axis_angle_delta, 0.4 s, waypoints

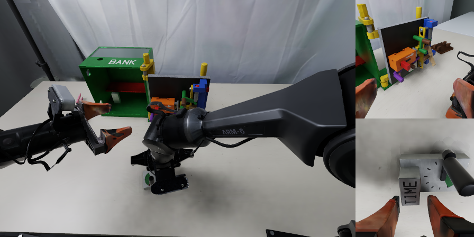R 237 32 42, 27 7 -96, -16 99 3, 38. L 278 146 195, 62 -73 -27, -76 -64 -2, 99. Camera -14 -12 481, 72 0 -70, 0 -100 0

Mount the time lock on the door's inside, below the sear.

right position: -0.7 -0.8 -0.9; rotation: -0.89 0.41 0.21 2.4; gripper: 3.7
left position: 0.0 0.0 0.0; rotation: 0.78 -0.21 -0.58 0.1
